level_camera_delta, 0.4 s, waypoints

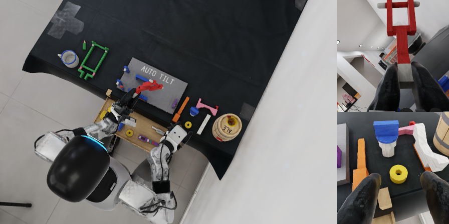R 64 1185 160, 58 51 63, 74 0 -68, 45. L -112 1095 276, 63 -35 70, 65 73 -23, 14. Camera 1220, 0 98 19, 100 0 0

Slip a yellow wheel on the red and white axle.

R516522516500501499501 L500500500500500500486
